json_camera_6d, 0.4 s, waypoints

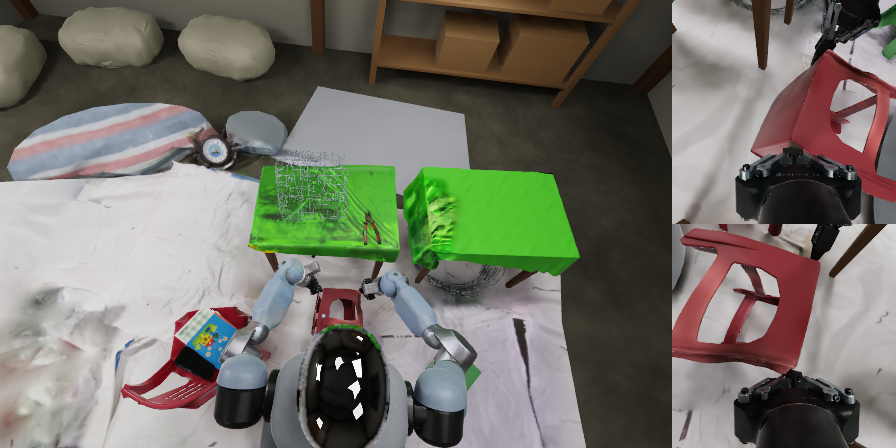R 107 312 1569, -38 27 88, -19 -96 21, 0. L -65 304 1540, 37 43 83, 32 78 -54, 0. Camera 1773, 1 -47 -88
{"right": {"position": [0.107, 0.312, 1.569], "rotation": [-0.906, 0.090, -0.414, -0.193, -0.958, 0.214], "gripper": 0.000}, "left": {"position": [-0.065, 0.304, 1.540], "rotation": [0.875, -0.462, -0.147, 0.319, 0.777, -0.543], "gripper": 0.000}}

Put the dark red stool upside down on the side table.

{"right": {"position": [0.081, 0.297, 1.598], "rotation": [-0.894, 0.107, -0.436, -0.154, -0.985, 0.074], "gripper": 0.000}, "left": {"position": [-0.043, 0.289, 1.574], "rotation": [0.886, -0.396, -0.242, 0.254, 0.850, -0.461], "gripper": 0.000}}
